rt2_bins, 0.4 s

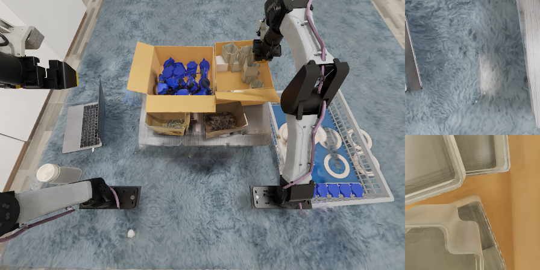R 540 -273 116, 30 -1 -96, -2 -100 0, 9. L 278 352 300, 47 -2 -88, -2 -100 2, 94. Camera -7 -36 618, 38 1 -93, 0 -100 -1

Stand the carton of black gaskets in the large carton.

0 126 128 144 129 121 128 206 128 128 128 128 128 128 0
